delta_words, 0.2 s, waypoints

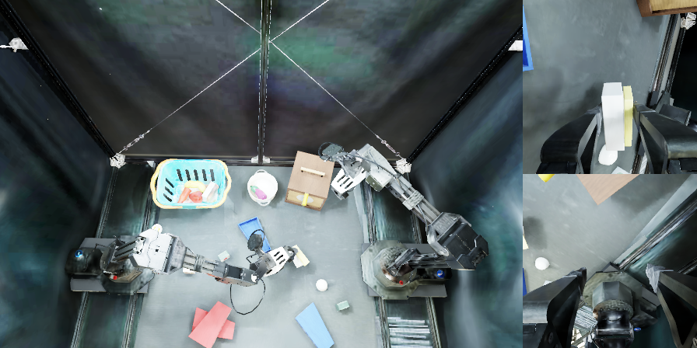R 294 998 426, 2 100 -3, 75 0 66, 61. L 130 1188 263, 65 56 51, 49 -83 27, 30. Camera 1252, 1 90 43, 100 -2 0

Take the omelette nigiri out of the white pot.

R right 0 tipaway 0 open 1 L left 2 down 1 near 7 tipaway 2 ccw 1 tipleft 1 close 11
